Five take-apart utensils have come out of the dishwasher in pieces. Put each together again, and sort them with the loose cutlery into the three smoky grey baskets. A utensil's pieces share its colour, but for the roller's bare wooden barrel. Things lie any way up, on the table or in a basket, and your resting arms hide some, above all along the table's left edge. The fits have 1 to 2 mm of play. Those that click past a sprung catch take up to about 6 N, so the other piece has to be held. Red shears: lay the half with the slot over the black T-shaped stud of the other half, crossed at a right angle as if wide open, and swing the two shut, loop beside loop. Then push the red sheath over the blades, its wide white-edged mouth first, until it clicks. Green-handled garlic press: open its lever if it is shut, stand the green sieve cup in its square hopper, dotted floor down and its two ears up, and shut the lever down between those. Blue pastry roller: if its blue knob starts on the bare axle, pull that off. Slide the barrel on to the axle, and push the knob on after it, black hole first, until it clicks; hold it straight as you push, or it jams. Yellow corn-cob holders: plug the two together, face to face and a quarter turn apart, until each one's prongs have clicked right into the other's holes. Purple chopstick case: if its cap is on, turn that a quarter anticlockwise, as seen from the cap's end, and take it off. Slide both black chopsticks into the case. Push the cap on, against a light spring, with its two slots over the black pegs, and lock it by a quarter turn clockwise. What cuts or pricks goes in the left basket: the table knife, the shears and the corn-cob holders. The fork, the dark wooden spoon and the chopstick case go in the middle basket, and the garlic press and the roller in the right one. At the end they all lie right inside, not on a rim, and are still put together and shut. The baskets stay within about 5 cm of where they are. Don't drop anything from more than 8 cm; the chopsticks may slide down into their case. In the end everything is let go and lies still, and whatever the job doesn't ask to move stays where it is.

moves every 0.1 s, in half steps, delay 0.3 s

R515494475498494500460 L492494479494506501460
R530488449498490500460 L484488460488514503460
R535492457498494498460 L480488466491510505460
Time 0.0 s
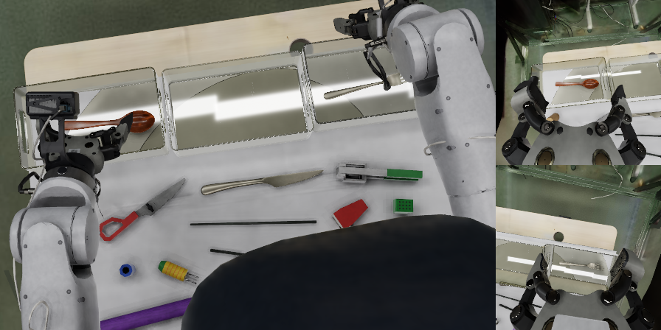C581 R548741349483581556595499531121e582699237 L435738304499559580600499502121e442698174

R533492455496492498471 L480488464489510505471
R534486445496488498484 L483488454486516502483
R545486438498490496494 L473482451487516505493
R531494459498494498500 L481490468491508505500
R531496459498492498500e548492469 L484494466489508505500
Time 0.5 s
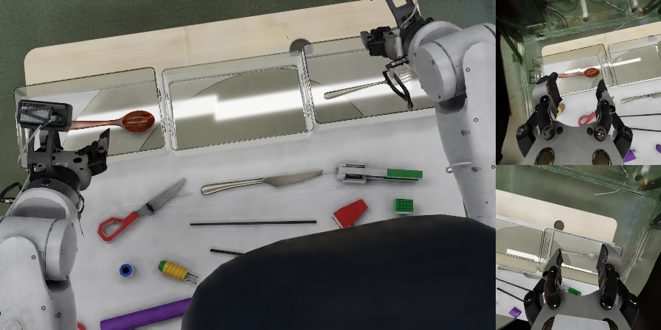C581 R554737337478583552592499540062e589700230 L432735294507568573599501489061e436696170

R534490445498490498500e560486462 L483496454486514502500
R547492437496488496500 L475492449485516504500
R533496457496492498500 L481496468491510505500
R533498459498494498500 L483500468491510505500
R534496445498490498500e557474458 L483504456488514503500
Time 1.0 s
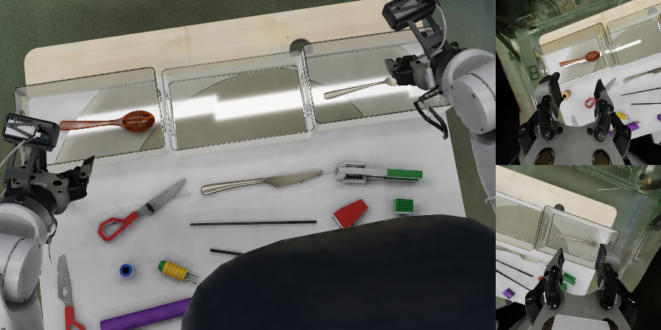C581 R563735323474584548587499549061e602698219 L427733282513576563597502477060e428692165

R543498436496488496500e570464451 L475502449485516504500
R535500457497492494500 L482502466490510503500
R533502457496492496500 L483504470492508503500
R534502443496488500500 L484508462490512503500
R543504436496490498500e554454446 L481508456487512505500
